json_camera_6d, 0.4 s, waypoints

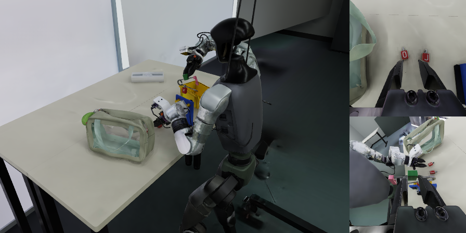R 54 -176 1327, -41 80 -44, -69 5 72, 20. L -78 26 1322, -59 35 73, 59 -43 68, 30. Camera 760, 0 -86 -52
{"right": {"position": [0.054, -0.176, 1.327], "rotation": [-0.597, -0.605, -0.527, -0.687, 0.047, 0.725], "gripper": 0.020}, "left": {"position": [-0.078, 0.026, 1.322], "rotation": [-0.556, -0.830, -0.048, 0.590, -0.435, 0.681], "gripper": 0.030}}

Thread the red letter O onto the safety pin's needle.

{"right": {"position": [0.054, -0.176, 1.327], "rotation": [-0.596, -0.605, -0.528, -0.688, 0.047, 0.724], "gripper": 0.008}, "left": {"position": [-0.084, 0.042, 1.321], "rotation": [-0.581, -0.812, -0.053, 0.545, -0.437, 0.716], "gripper": 0.030}}
